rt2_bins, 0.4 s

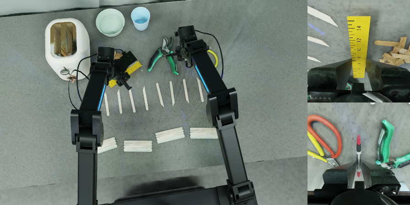R 585 -180 36, 33 -1 -95, -2 100 -1, 9. L 536 83 31, 20 -36 -91, 87 49 0, 25. Camera 105 26 1317, 22 -4 -97, -15 -99 0

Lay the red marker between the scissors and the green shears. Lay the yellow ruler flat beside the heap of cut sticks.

0 128 128 121 128 128 127 255 128 128 123 128 128 128 255
